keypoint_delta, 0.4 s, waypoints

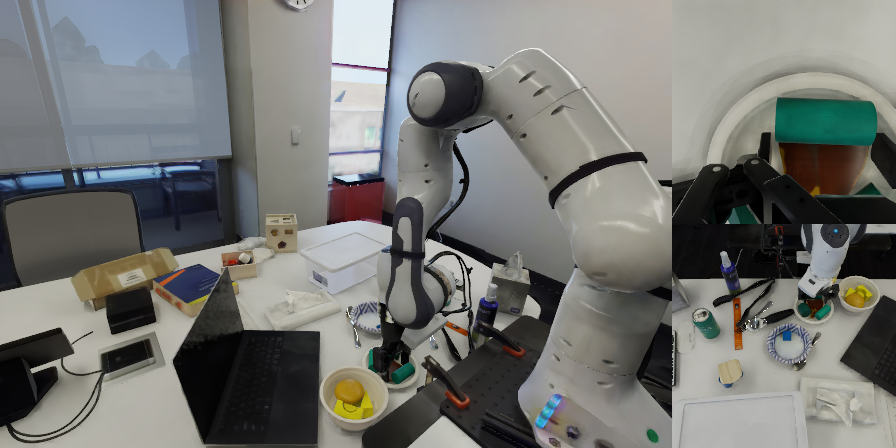R 178 660 656, 10 99 -10, -76 1 -65, 76. Camera 673, 1 36 93, 100 -3 0

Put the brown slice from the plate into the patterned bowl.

R502498499503500502495500497
